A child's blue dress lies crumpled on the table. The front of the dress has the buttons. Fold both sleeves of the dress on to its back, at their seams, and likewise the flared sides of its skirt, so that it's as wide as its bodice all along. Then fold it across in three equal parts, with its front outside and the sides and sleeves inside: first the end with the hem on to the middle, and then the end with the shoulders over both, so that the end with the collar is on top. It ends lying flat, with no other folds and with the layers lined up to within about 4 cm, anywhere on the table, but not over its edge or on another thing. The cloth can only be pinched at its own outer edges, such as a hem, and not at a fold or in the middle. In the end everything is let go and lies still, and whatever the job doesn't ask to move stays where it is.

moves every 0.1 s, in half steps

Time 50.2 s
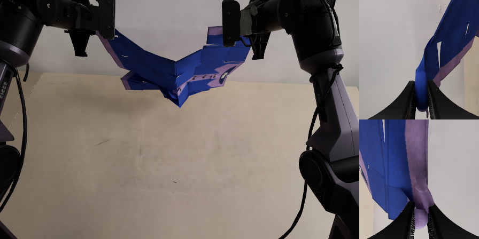C554 R540580383488562578491422561012 L447580386511561578489579440011

R520438504520506500490 L488446499510498497490
R518454503516506501490 L488462499508498497490
R518460503514506499490 L488474497
R518460503514504501490 L490478497
R518458501514504501490 L490478497
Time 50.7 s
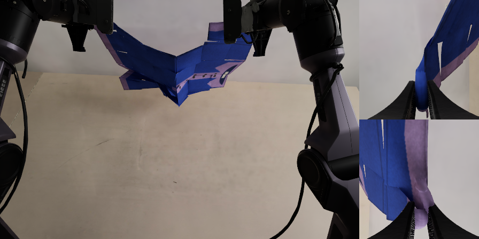C554 R541578384488561579491421560012 L447577386511560579489580441011

R516458501514504501490 L490478497
R516458501514504501490 L490478497
R514462499512504501490 L492478497
R512474499508504499490 L494480496
R506486500 L496482496
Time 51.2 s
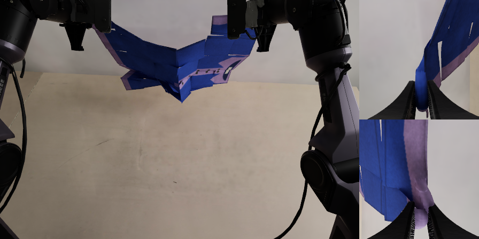C554 R542574384489556582492417556012 L446576386511559580490581442011

R502494502 L498486496
L500492498
R500510500
R500516500
R500514500
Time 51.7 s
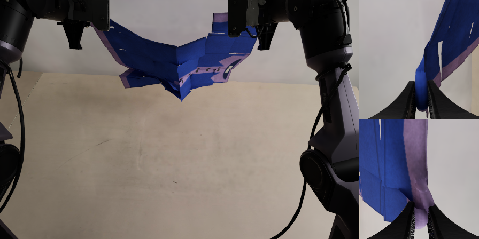C554 R543573384490555583493417555012 L446574386511558581491581443011

R500504500
hold
hold
hold
hold
hold
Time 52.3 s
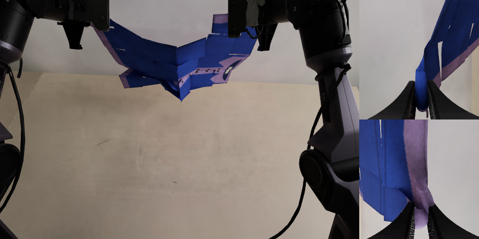C554 R543573384490556582493417555012 L446574386511558581491581443011

hold
hold
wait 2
R500506500 L500506500
R500512498498500500490 L500512500498500500490
R500522496496500500490 L500526496494500500490
